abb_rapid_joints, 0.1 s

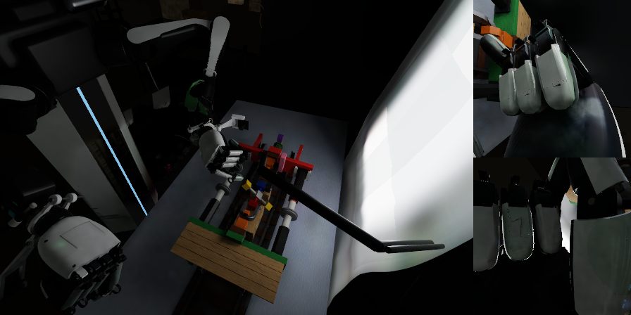R joints -29 -2 22 79 28 -156, 355 -358 231, 20 0 -98, -97 -11 -20, 0, tips 39 81 64, 39 57 67, 23 74 8, 39 72 -5, 53 72 -17. L joints 31 -64 37 143 36 -17, 428 54 171, 43 -9 -90, 48 -82 32, 32, tips 29 -102 73, 31 -43 75, 20 -74 9, 32 -73 -5, 47 -73 -20. Camera 619 -317 679, -32 60 -73, 88 47 0
T_ROB_R: MoveAbsJ [-29.1,-1.8,22.5,78.7,27.5,-155.5], vmax, fine, tool0;
T_ROB_R: g_MoveTo 0.0;
T_ROB_R: Set_thumb [38.7,81.0,63.7];
T_ROB_R: Set_index [38.6,56.6,67.0];
T_ROB_R: Set_middle [23.4,73.7,8.3];
T_ROB_R: Set_ring [38.7,71.8,-4.9];
T_ROB_R: Set_little [52.8,72.4,-16.6];
T_ROB_L: MoveAbsJ [31.1,-63.7,37.1,142.7,36.5,-17.3], vmax, fine, tool0;
T_ROB_L: g_MoveTo 31.8;
T_ROB_L: Set_thumb [29.1,-101.6,72.6];
T_ROB_L: Set_index [30.8,-43.4,74.6];
T_ROB_L: Set_middle [19.5,-73.9,8.9];
T_ROB_L: Set_ring [32.0,-72.9,-4.8];
T_ROB_L: Set_little [47.4,-72.7,-19.8];

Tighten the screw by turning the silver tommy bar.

T_ROB_R: Set_thumb [38.8,80.8,63.5];
T_ROB_R: Set_index [38.6,56.5,67.0];
T_ROB_R: Set_middle [23.3,73.7,8.2];
T_ROB_R: Set_ring [38.6,71.8,-5.0];
T_ROB_R: Set_little [52.8,72.4,-16.7];
T_ROB_L: MoveAbsJ [39.2,-71.4,38.7,147.6,51.4,-10.8], vmax, fine, tool0;
T_ROB_L: g_MoveTo 37.1;
T_ROB_L: Set_thumb [29.1,-101.1,72.5];
T_ROB_L: Set_index [30.8,-44.0,74.4];
T_ROB_L: Set_little [47.3,-72.7,-19.9];
